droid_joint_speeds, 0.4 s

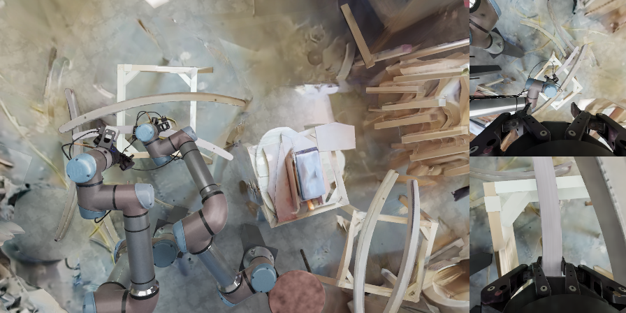R joints 134 -27 60 -123 -90 127, 483 435 403, 0 -1 -100, 99 13 0, 44. L joints 107 -96 85 -86 -98 49, 425 457 939, 18 -10 -98, 51 86 0, 88. Camera 587 156 2285, -7 -7 -100, 26 -96 5

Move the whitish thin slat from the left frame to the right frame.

[-0.21, -0.45, 0.41, 0.05, 0.01, -0.52, 0.96, 0.00, 0.00, 0.00, 0.00, 0.00, 0.00, 0.00]
